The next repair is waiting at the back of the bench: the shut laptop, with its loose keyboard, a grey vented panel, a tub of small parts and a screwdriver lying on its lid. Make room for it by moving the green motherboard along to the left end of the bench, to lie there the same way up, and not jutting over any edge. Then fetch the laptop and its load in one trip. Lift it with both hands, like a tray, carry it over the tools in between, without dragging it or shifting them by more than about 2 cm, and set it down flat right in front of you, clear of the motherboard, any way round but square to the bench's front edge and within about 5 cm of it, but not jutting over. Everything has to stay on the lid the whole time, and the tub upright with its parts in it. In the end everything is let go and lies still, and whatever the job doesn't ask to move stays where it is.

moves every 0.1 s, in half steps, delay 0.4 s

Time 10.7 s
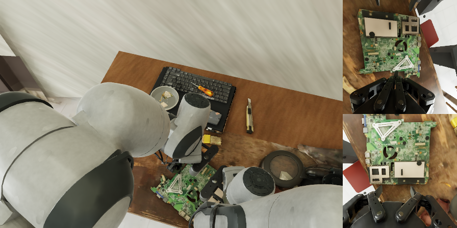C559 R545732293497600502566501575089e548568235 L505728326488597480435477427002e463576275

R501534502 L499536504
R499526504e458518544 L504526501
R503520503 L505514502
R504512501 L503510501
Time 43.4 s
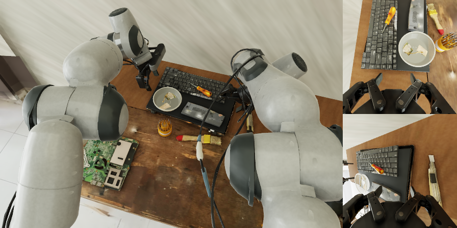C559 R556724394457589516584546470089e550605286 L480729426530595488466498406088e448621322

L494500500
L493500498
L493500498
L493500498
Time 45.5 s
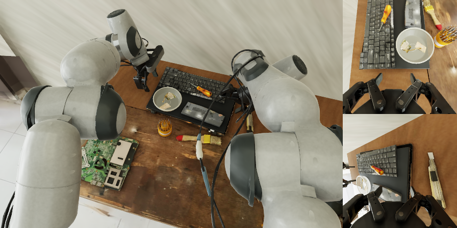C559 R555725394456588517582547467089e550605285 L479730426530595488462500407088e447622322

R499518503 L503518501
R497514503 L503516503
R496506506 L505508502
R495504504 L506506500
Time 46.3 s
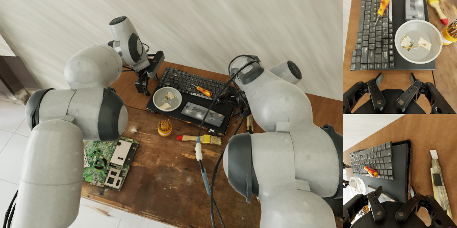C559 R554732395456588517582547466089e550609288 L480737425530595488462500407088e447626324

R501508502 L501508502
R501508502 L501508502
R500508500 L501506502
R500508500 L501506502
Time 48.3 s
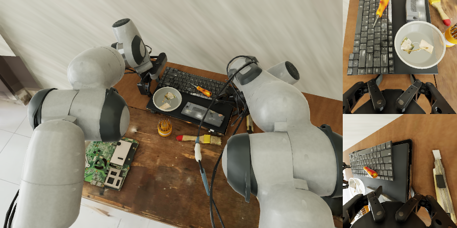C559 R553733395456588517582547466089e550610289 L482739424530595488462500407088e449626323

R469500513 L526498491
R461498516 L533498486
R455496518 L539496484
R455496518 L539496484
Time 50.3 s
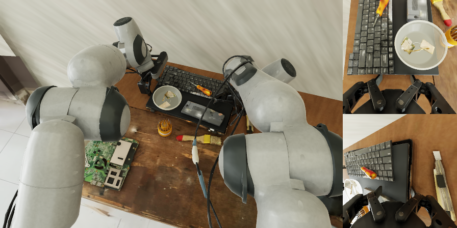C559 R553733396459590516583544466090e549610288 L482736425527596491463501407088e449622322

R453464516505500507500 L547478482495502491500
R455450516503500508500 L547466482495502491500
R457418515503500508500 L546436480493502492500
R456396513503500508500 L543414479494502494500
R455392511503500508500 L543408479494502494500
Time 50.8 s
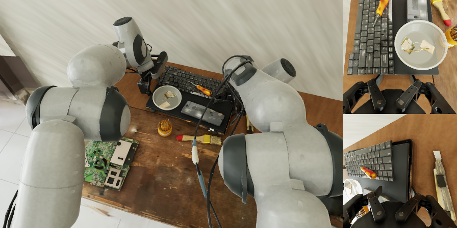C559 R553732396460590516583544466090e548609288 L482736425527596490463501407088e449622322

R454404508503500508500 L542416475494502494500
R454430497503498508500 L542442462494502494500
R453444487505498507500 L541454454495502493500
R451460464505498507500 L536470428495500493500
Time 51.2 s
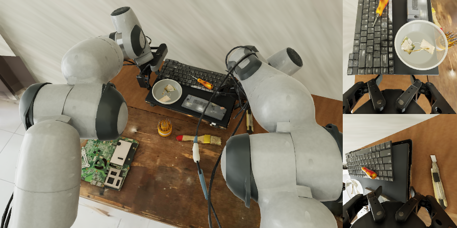C559 R553722396459590516583544466090e548605285 L482726425528596490464501407088e449618321

R451472451504498505500 L536482415495500493500
R453482449504498505500 L537490413495500493500
R454482453504498505500 L537490417497500492500
R453480451505498507500 L537488417497500492500
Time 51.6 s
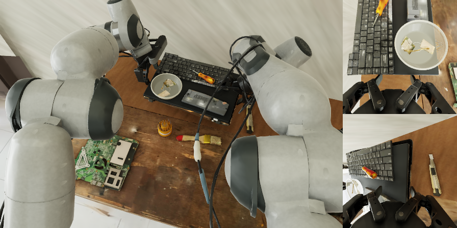C559 R553708392459590516583544466089e548596279 L481713421527596490464500407088e448607315

R451482445503498508500 L534492410495500493500
R451482445505500507500 L535492412495500493500
R453482449505498507500 L536490414497500492500
R453480449505498507500 L535490412497500492500
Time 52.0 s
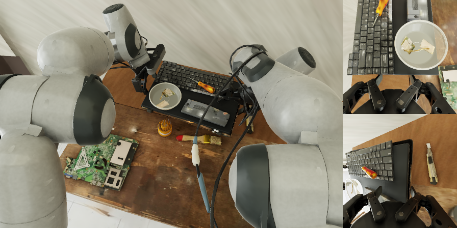C559 R552708381459590515584544467089e547588272 L480713409527596490465500406088e448596308

R452480447503498508500 L534490410498500494500
R454480446505498507500 L535492412496500495500
R454482446505498507500 L536492414495500493500
R454482446505498507500 L535490412495500493500
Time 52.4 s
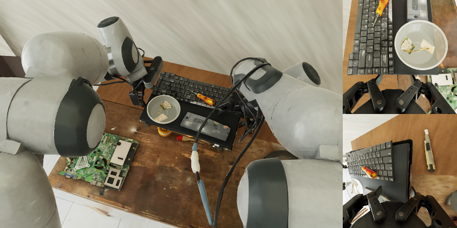C559 R550708366458590515584544469089e547581262 L478713392528596490466500406088e446586298

R452482447505498507500 L533490412497500492500
R452482447502498506500 L531490413498500494500
R451480445502498506500 L533492412496500495500
R453480444502496506500 L534490414496500495500
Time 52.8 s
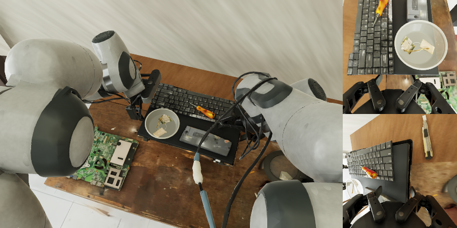C559 R550708354458590514584544470089e548576255 L477713379528596491468500405088e445579289

R455480444503498508500 L536490414495500493500
R453482444503498508500 L533490412497500492500
R453482444503498508500 L533492412496500495500
R452482442502496506500 L534492414496500495500
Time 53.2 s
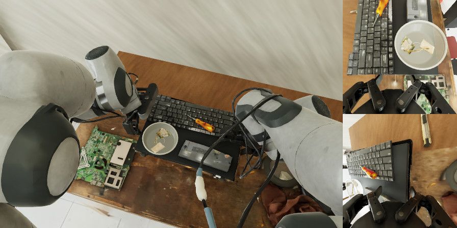C559 R548708340458590514585544471089e550571245 L476712365528596492469501405088e444573279

R455488444502496506500 L534498414496500495500
R455496444503496508500 L534504414496500495500
R454500446503498508500 L533508419496500495500
R455520463503498508500 L535528437495500493500
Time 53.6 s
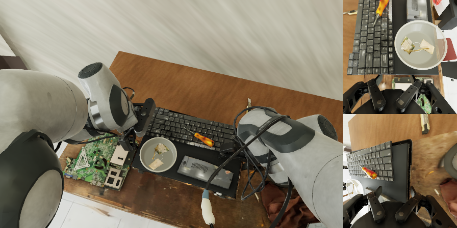C559 R547708327458590514585544472089e552568234 L474712350529595492471501404088e442569269

R457538479503498508500 L537546453497500492500
R457552487501498508500 L538560463496500495500
R459548497500498506500 L540554475
R458532508503498508500 L540540488496502495500
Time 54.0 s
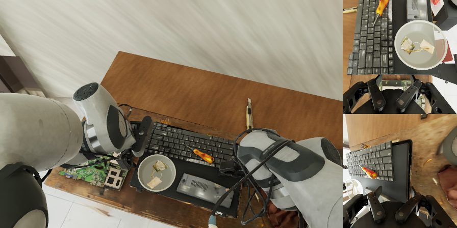C559 R546711312458590513586544474089e554567226 L473715334529596493472501404088e442567260

R458524514503498509500 L540532494495502493500
R458520513501500510500 L540526493495502493500
R460510512501500508500 L541516490495502493500
R458504514501498508500 L539510491497502492500
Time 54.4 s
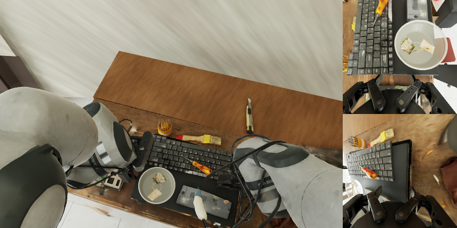C559 R546723308458590513586544474089e551568235 L472728329528596493473501404088e445569268

R458500513503498508500 L539508491495502493500
R458502513503498509500 L539510491495502493500
R460498512503500509500 L539506491495502493500
R460494514501500508500 L541502490495502493500
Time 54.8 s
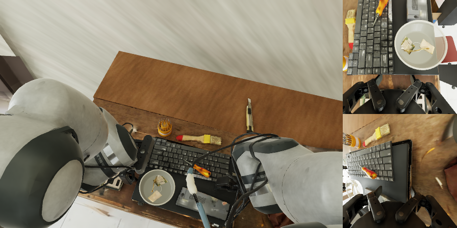C559 R546729308458590513586544474089e549571244 L472734329528596493473501404088e447572276

R460492512501498508500 L541500490495502493500
R460492512501498508500 L539500491495502493500
R460494512501498510500 L538500489495502493500
R460492512503500509500 L537500491495502493500
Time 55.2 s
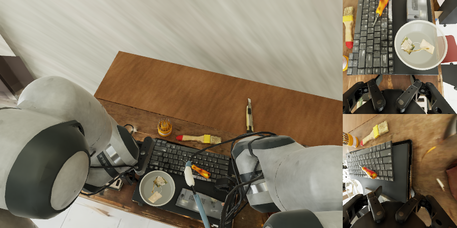C559 R546732308458590513586544474089e548572247 L472737330529596493473501404088e448574279

R462492511503500509500 L537500491495502493500
R463490511503498508500 L537500491495502493500
R463492511501498508500 L537498489496502495500
R464490512501498508500 L537496489496502495500
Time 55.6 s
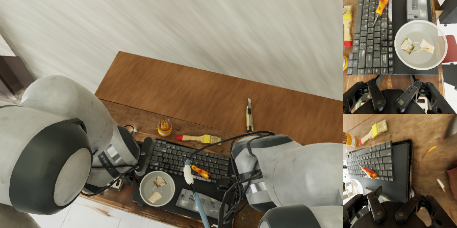C559 R546733308458590513586544474089e547573248 L472738330529596493473501404088e448574280

R464488512501500508500 L537494489495500493500
R464488512501500508500 L537494489495502493500
R463488511501500508500 L537494489495502493500
R463488511503498508500 L537494489495502493500
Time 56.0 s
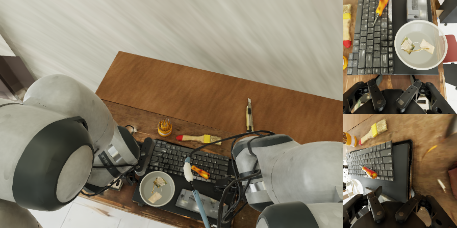C559 R545734308458590513586544474089e547573249 L472738330528596493472501404088e448575281

R463488511503498508500 L537494489495502493500
R463488511503498508500 L537494489495502493500
R463488511501500508500 L537494489495502493500
R471488508501500508500 L529494492495502493500
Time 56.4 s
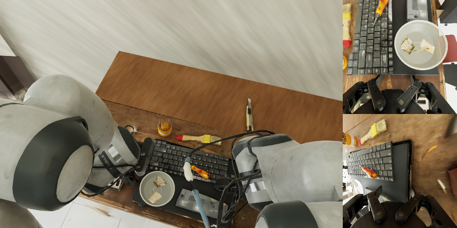C559 R545734308458590513586544474089e547573249 L472739330528596493473501404088e448575281

R479486505501500508500 L521492495495502493500
R491486503503498508500 L510492499495502493500
R504486499502500506500 L499492503
R511486496 L492488507
R516488492 L486486509
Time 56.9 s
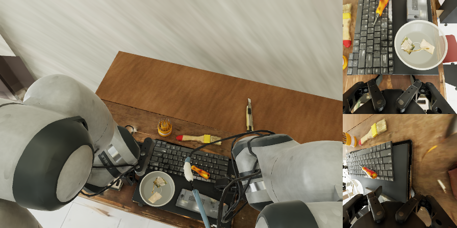C559 R545734308458590513586544474089e547573249 L472739330529595492473501404088e448575281

R511466490 L489466506
R502442493 L498444501
R502414493 L498416501
R509408489 L490406501
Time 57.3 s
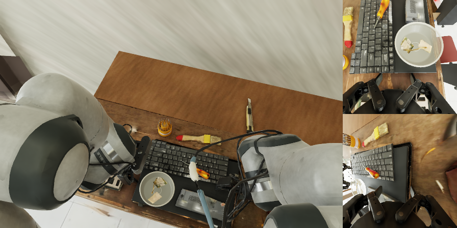C559 R547731308455588513585547475089e549572246 L471737330531595491471500404088e447574279

R522404484 L476402504
R530404483 L470402506
R529418481 L470418506
R522434484 L475432507
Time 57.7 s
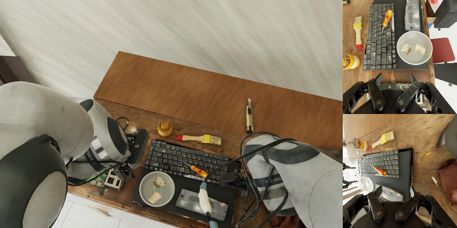C559 R548719308455588514585547475089e553568231 L470724331531595491471501404088e443569267

R507466491 L487462506
R502486495 L495480504
R499500496 L500498500
hold
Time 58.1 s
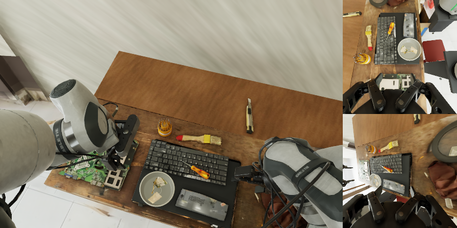C559 R554700306455588514585547475089e557567209 L464706332531595491471500404088e437566248

R497500497
R497502497 L501498504
R497502497 L501498504
R497502497
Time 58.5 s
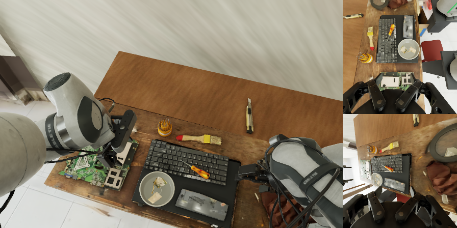C559 R555696305455588514585547475089e557567204 L463702332531595491471500404088e437566245

R497502497
R497502497
hold
hold
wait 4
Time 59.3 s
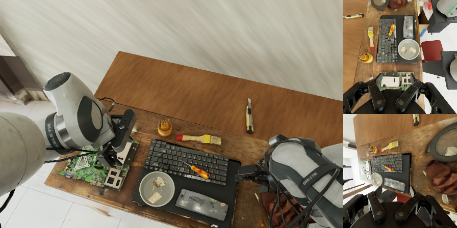C559 R555697305455588513585547474089e557567204 L463702333531595491472500404088e437566245

hold
hold
hold
hold
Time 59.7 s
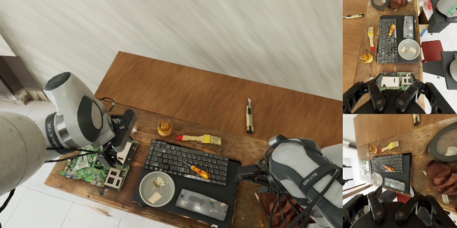C559 R555697305455588513585547474089e557567204 L463702333531594491472500404088e437566245

hold
hold
hold
hold
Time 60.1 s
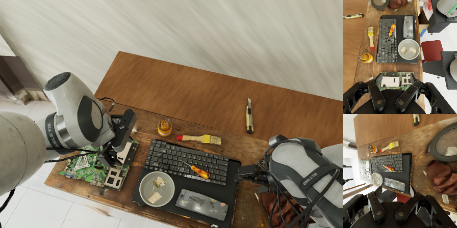C559 R555697305455588513585547475089e557567204 L463702333531594491472500404088e437566245

hold
hold
hold
hold
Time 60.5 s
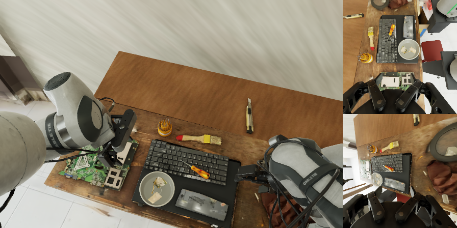C559 R555697305455588513585547475089e557567204 L463702333531594491472500404088e437566245

done
